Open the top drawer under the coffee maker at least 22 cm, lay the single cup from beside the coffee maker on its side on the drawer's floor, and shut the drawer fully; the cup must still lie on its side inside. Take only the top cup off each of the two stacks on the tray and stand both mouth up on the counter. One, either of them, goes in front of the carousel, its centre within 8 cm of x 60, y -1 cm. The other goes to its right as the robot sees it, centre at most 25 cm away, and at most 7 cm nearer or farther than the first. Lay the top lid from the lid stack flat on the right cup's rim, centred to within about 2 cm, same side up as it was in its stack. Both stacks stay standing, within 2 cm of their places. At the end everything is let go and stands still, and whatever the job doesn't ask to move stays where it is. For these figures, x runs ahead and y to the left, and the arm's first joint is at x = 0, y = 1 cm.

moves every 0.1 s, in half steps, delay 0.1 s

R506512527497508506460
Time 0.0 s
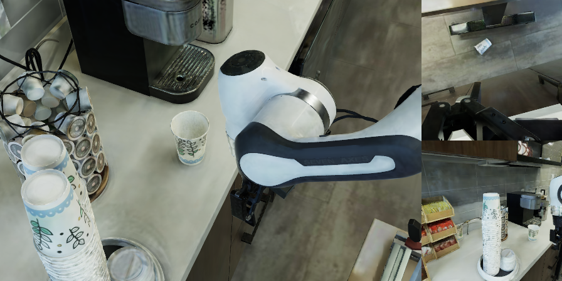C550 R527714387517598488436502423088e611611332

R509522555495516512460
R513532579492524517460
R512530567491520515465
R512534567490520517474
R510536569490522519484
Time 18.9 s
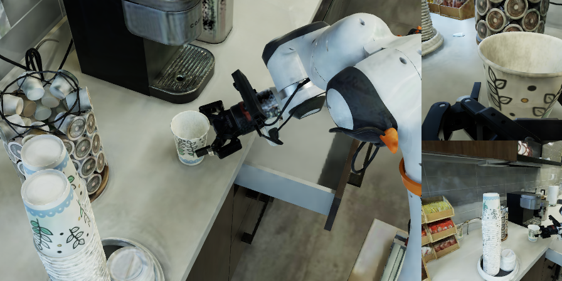C550 R485734447407524471470501595087e568630388

R492514503505504494500
R496512504504504496500
R500512504504504496500
R500512504505502494500
R500512502505502494500
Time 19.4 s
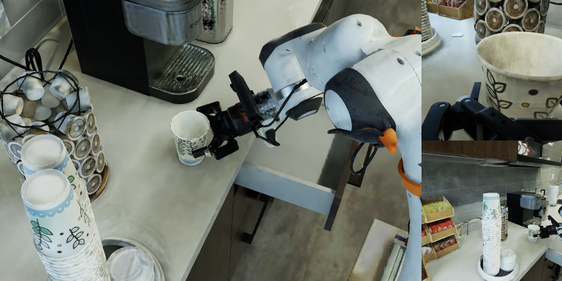C550 R484734447407524471471501596087e567631388

R500510502505502494500
R500510502505502494500
R500510502505502494500
R500510502505502494500
R500510502505502494500
R500508500
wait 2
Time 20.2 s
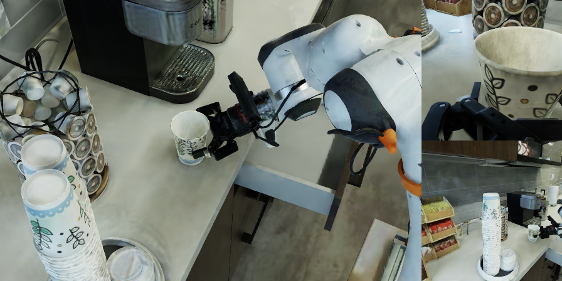C550 R484736447407526472472501596087e567631388

hold
R502496498
R502496498
R502496498
R502496498
R502496498
R502496498
R502496498
R502498498
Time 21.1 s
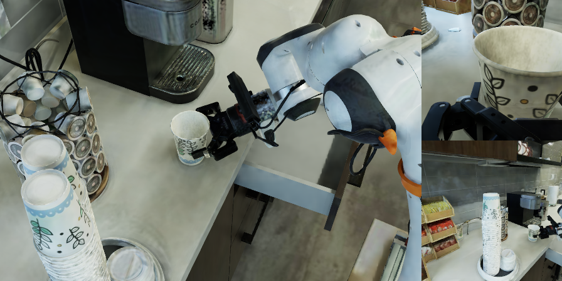C550 R483736447408526473472500596087e567631388

R504500496
R504500496
R504500496
R504500496500500500460
R504500496500500500460
R504502496500500500460
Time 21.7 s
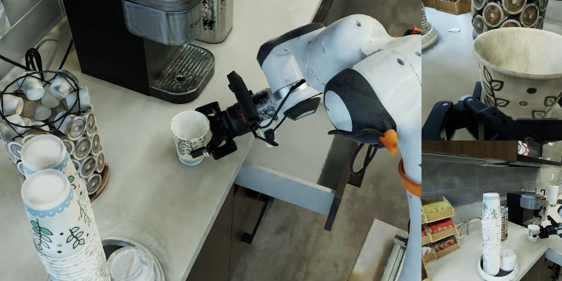C550 R483736447407526473472500596079e567630387

R504502496500500500460
R504502496500500500460
R504502496498500500460
R504502496
R504502496
R504502496
R504502496
R514482499500498498490
R526462500
R548456504509494489490
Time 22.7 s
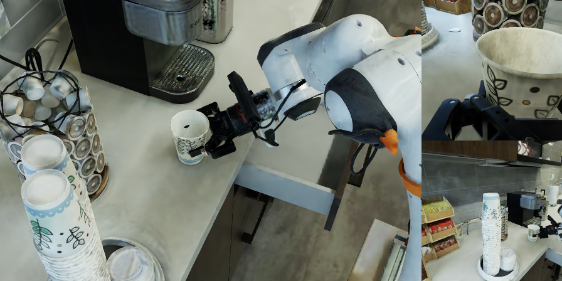C550 R484735447408527473471499596074e568630387

R568452508514490479490
R585460510521486470490
R594466509525482464490
R598474507528480460490
R596480507530480459490
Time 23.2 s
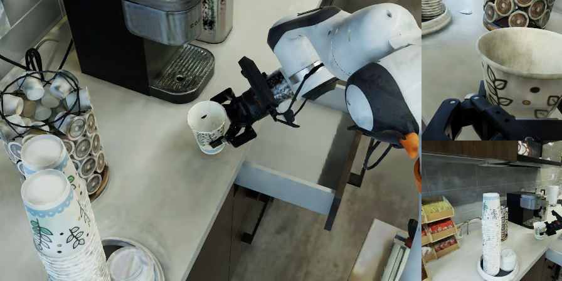C550 R497730449415543469463492592074e574624381

R594484505530480457490
R592486504530480457490
R592486504532480459490
R594486507532482459490
R596486507532482459490
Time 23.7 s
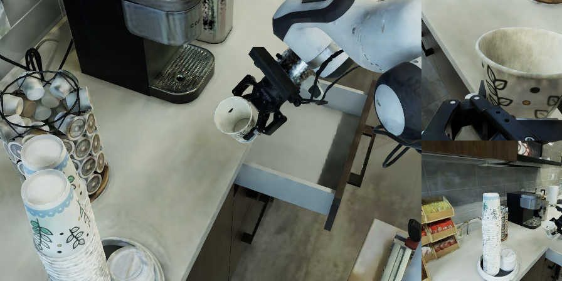C550 R514728451432567470449486585074e580618373

R596488507530482459490
R593494511530480459490
R591504516530480459490
R586518524532480459490
R584530530532480459490
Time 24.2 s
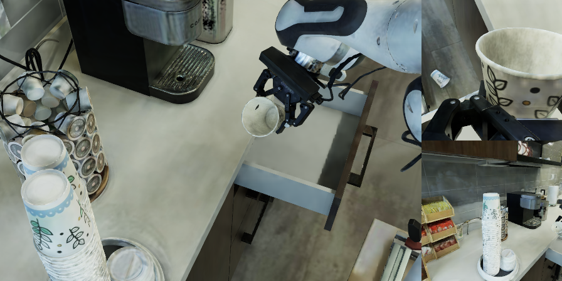C550 R534727454459589480432485572074e587614365

R579542535530480461490
R575550539528480462490
R555542533521486470490
R551550539521486472490
R550558545521486470490
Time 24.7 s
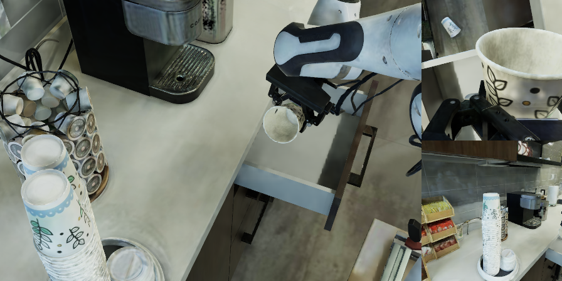C550 R547733459480598493422489561074e588613363

R548558547519488472490
R546572544517488471490
R544580546516488473490
R538574542514490475490
R535582537512492479490
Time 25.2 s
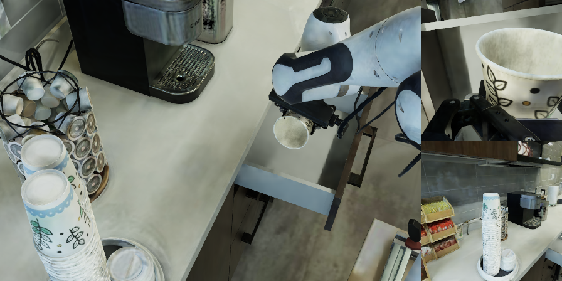C550 R555744466496600505415494552074e584615367

R529588535510494481490
R525584530509496485490
R520592526507496487490
R514598523505496488490
R510600519503496492490
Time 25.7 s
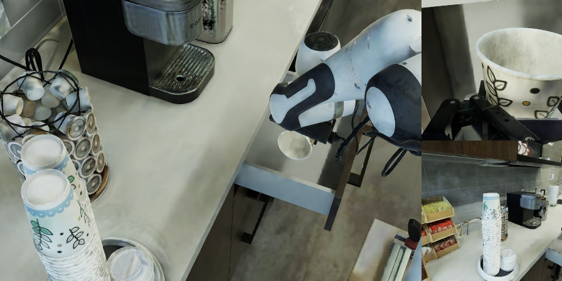C550 R559757469503599511413498549074e577619374

R505604516501498494490
R503608516
R504600518
R502594522
R502586524
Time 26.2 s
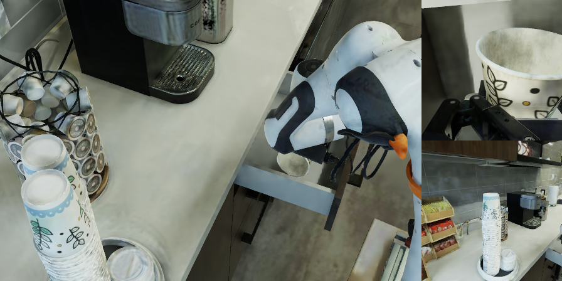C550 R560773468506599512413500548074e570626383

R500570526
R498556524
R498538524500498500514
R498524522500498500513
R498516520498498500513
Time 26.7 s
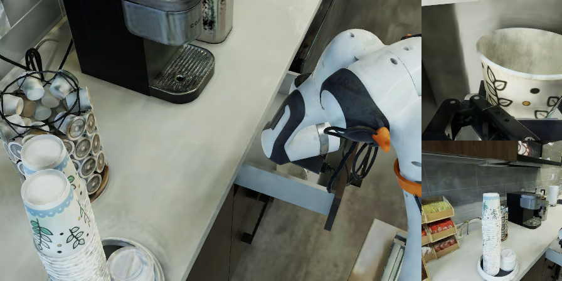C550 R561784469507599512412500548077e567633390

R498514520498498500507
R498514518
R499514516
R499516514
R501516514
R501516514
R501516514
R499516514
R499468514
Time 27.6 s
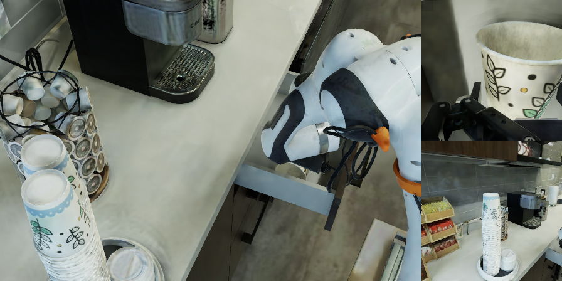C550 R561784470507599513412500548087e567633390

R499418512
R501370508
R502336500
R501320490
R502318480
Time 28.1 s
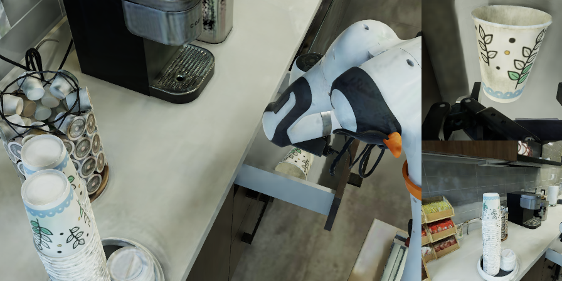C550 R560769474506599514412499547087e570627383

R506372474
R509426473496504500500
R511472473496504498500
R512498477494504495500
R510506483495502493500
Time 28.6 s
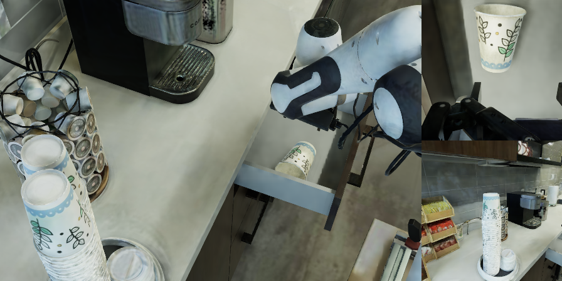C550 R559749473504599514412497547087e579617372

R509502489497502494500
R509500491496502496500
R509498493496502496500
R509498493496502496500
R509498493496502496500
R509498493496502496500
R509498493496502496500
R509498495
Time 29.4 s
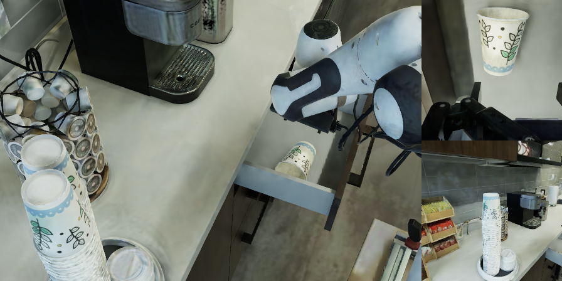C550 R560750472505599513412498547087e579617372

R504498496
hold
hold
hold
hold
hold
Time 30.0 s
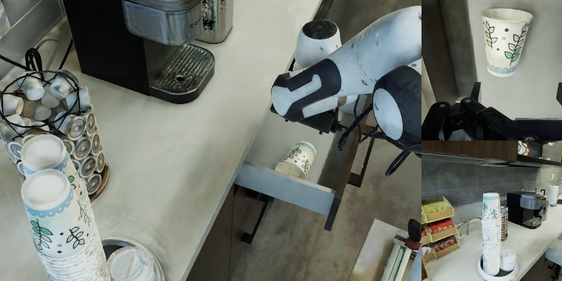C550 R561750471506599512412500547087e579617371

R500496502
R500496502
R500496502
hold
hold
hold
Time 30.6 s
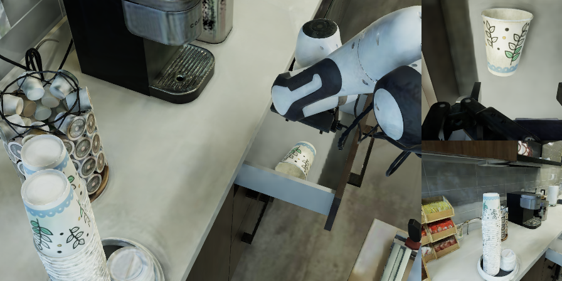C550 R561750471507599512412500548087e579617371

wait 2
R519504490494486501500
R538506479486472503500
R555506471479458506500
R563506468477452510500
R563506466477450514500
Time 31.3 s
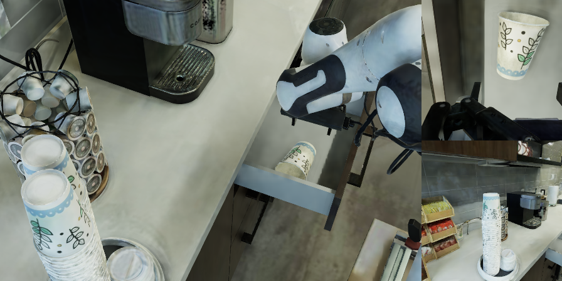C550 R565750469507600507408504539087e580617371

R558506463477450514500
R554508461477448514500
R550510462477448514500
R547510464478448516500
R547510468480448516500
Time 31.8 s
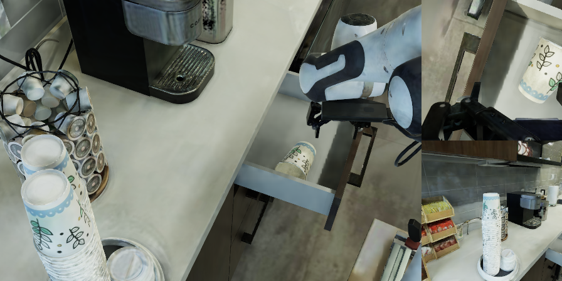C550 R580751462503599490400503505087e585616372

R543512472484450519500
R539512473486450523500
R530516477491452527500
R524518476495452530500
R520522478501454534500
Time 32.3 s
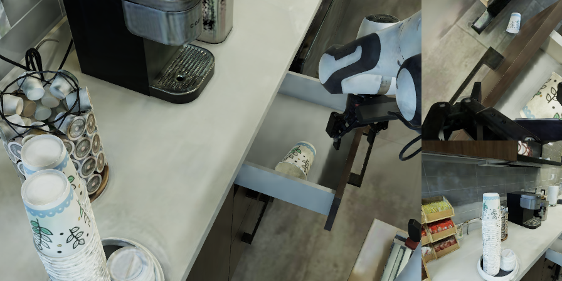C550 R589752456499598480403495477087e588616373

R516526473503456536500
R513528471505456539500
R513528471506456541500
R513526471508456541500
R514526473508456541500
